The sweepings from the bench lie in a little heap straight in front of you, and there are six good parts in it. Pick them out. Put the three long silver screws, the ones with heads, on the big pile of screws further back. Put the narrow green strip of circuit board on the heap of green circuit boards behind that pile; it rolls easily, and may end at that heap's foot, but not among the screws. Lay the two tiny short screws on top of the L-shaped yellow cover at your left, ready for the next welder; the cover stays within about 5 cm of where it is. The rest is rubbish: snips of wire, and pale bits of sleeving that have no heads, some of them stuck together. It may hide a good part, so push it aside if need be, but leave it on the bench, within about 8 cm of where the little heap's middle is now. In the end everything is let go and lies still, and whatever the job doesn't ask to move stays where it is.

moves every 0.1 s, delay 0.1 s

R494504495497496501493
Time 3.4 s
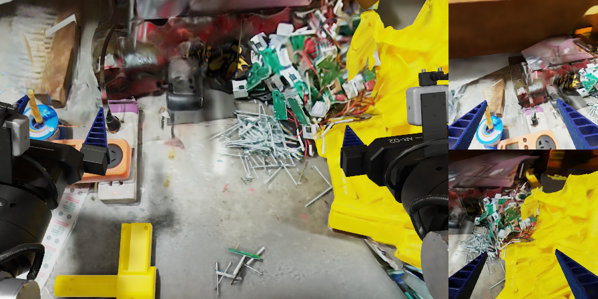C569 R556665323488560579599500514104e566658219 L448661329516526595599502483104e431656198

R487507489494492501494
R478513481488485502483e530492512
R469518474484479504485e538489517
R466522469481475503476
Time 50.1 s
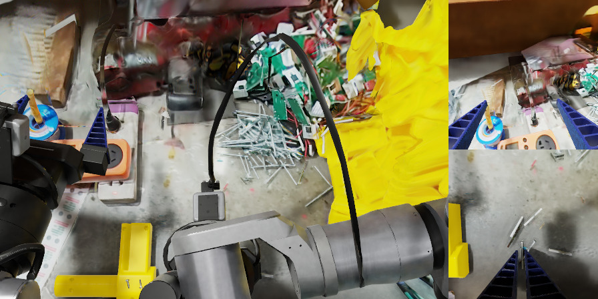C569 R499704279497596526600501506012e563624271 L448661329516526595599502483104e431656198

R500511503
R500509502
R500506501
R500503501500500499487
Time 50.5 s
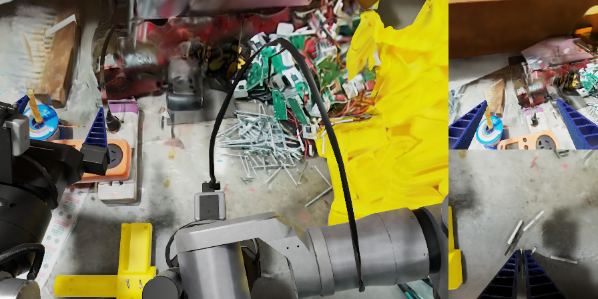C569 R499708280498597526600501506012e563625270 L448661329516526595599502483104e431656198

R500501500500500500487
hold
hold
hold
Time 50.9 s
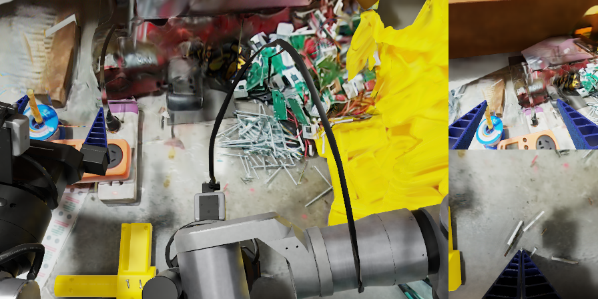C569 R499708280498597526600501506005e562625270 L448661329516526595599502483104e431656198

R500494500
R500487500
R499483501
R499483501
R500490501
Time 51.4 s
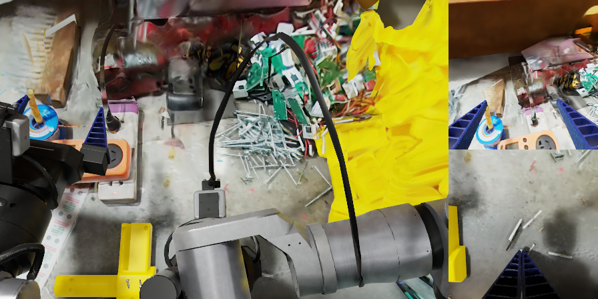C569 R499703279498597526600501506005e563624271 L448661329516526595599502483104e431656198

R500496501
R500499501
hold
R502495509
R504491516
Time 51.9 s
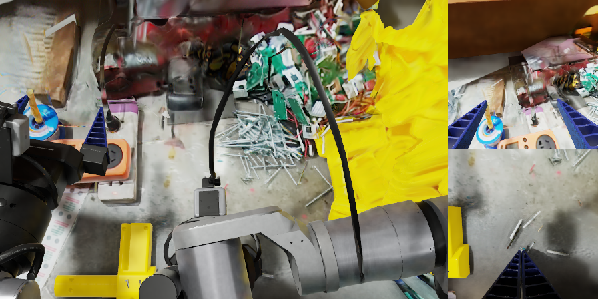C569 R499702280498597526600501507005e563622272 L448661329516526595599502483104e431656198

R508489533500502500496
R511489545500503500496
R514492558500505500496
R516497561499505500496
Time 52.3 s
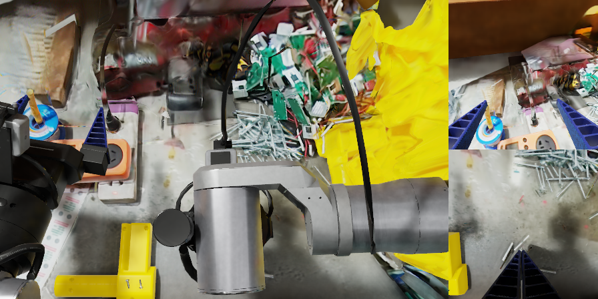C569 R503698294498597525600500505005e566618273 L448661329516526595599502483104e431656198

R518498564500505500496e501496501
R518498563500505500496e495498501
R516500559499505501496
R516500559500505501496
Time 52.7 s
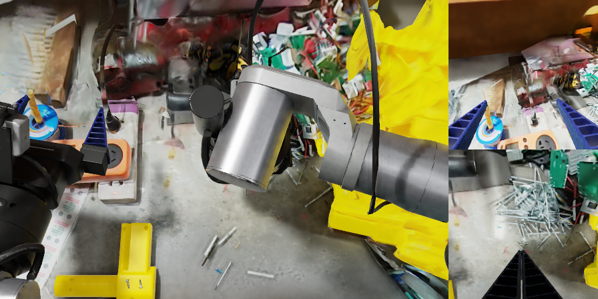C569 R511697319500597524600500501005e565615275 L448661329516526595599502483104e431656198

R511505548500505500496
R505510536500504500496
R502511519
R503510508
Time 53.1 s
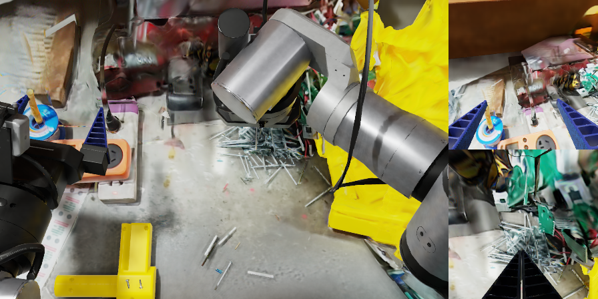C569 R516701338500597524600501496005e554614276 L448661329516526595599502483104e431656198

R500506502499501500514
R499502500499501500505
hold
hold
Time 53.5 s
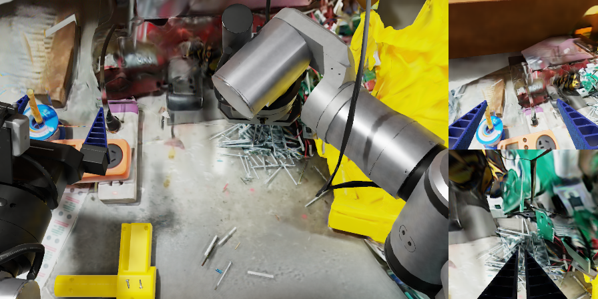C569 R516702338501597523600500495010e552614276 L448661329516526595599502483104e431656198

hold
hold
hold
hold
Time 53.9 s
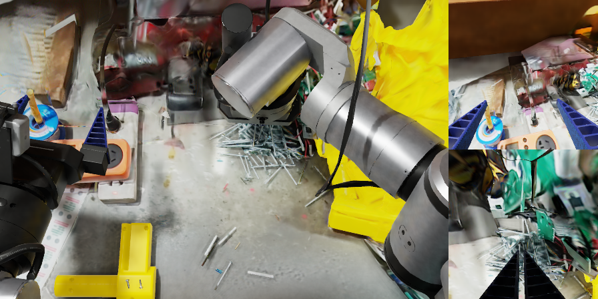C569 R515702338501597523600501495009e553614276 L448661329516526595599502483104e431656198

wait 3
R500491497
R500482494
R495482476501503500507
R490487457501507500507
R486497442500508500505
